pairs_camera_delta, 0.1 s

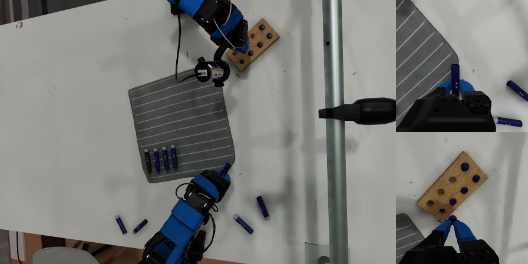R 106 -181 578, 51 13 85, 84 10 -53, 5. L 67 108 641, 40 -16 90, 82 50 -27, 11. Camera 665, -34 6 -94

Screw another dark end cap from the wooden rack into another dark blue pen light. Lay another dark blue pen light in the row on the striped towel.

R: position x=-22 y=+27 z=-2 rotation rx=-6.5 ry=+2.6 rz=+2.0 grip=-5 | L: position x=-12 y=-19 z=-2 rotation rx=+0.1 ry=+1.2 rz=-4.6 grip=-11
